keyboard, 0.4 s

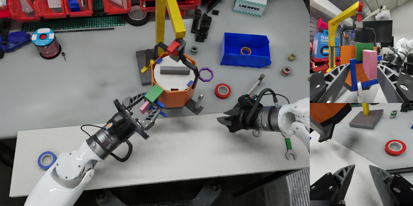R 228 837 361, -59 73 34, 72 28 64, 33. L 1 707 359, 74 -21 64, 66 3 -75, 48. Camera 899, 0 90 44, 100 0 0

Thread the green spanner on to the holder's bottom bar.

R> d46 f1 s10 k9 e6 l6 L> x1
